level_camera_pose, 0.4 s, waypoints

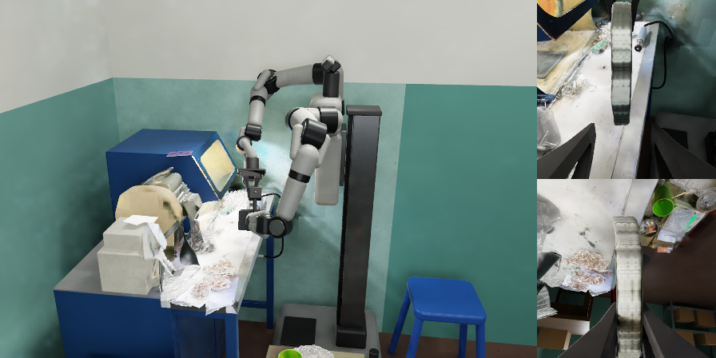R -64 649 1612, -1 84 -54, 99 6 8, 17. L -54 683 1484, -9 32 94, 100 6 7, 43. Camera 834, 0 34 94, 100 0 0
R484662653499584446599506508017 L486671621491532594600506507043

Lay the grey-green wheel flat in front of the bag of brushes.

R483662653499584445600506507000 L486671621490533594600506508045
